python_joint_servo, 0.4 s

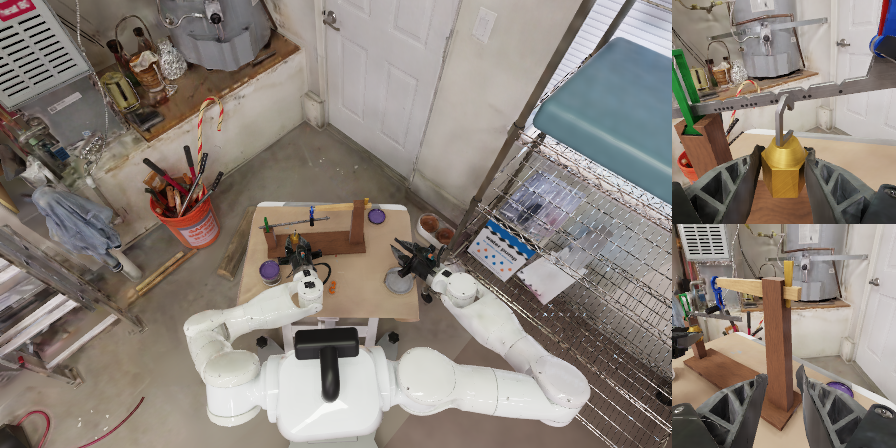R joints -9 10 -15 -123 73 -6 11, 433 -221 238, 75 59 -28, 62 -79 -1, 21. L joints 51 -57 -14 -108 -59 4 84, 505 107 139, 93 24 -27, 22 -97 -9, 32. Camera -99 3 1283, 50 -3 -86, -3 -100 2
right.servo_j([-0.163, 0.171, -0.265, -2.155, 1.279, -0.103, 0.194])
right.gripper.move(0.021)
left.servo_j([0.891, -1.003, -0.242, -1.880, -1.035, 0.078, 1.474])
left.gripper.move(0.032)

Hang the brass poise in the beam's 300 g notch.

left.servo_j([0.934, -1.046, -0.318, -1.831, -1.006, 0.049, 1.464])
left.gripper.move(0.000)
